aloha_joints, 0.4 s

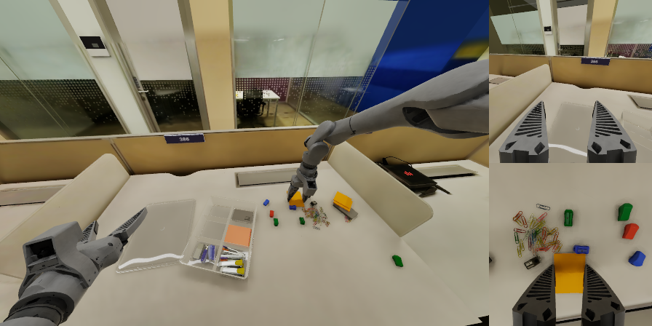R joints 58 -32 -148 -78 -17 41 29, 515 -255 14, 0 0 -100, 7 100 0, 72. L joints 146 4 -26 -168 -34 5 18, 285 411 234, 86 32 -39, 35 -94 0, 119. Base. Camera 56 27 631, 78 0 -62, 0 -100 0
[2.542, 0.068, -0.461, -2.925, -0.600, 0.091, 0.317, 0.99, 1.005, -0.558, -2.587, -1.356, -0.298, 0.715, 0.514, 0.60, 0.000, 0.000, 0.000]

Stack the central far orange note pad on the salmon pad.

[2.542, 0.068, -0.461, -2.925, -0.600, 0.091, 0.317, 0.99, 1.038, -0.567, -2.587, -1.373, -0.281, 0.728, 0.532, 0.58, 0.000, 0.000, 0.000]
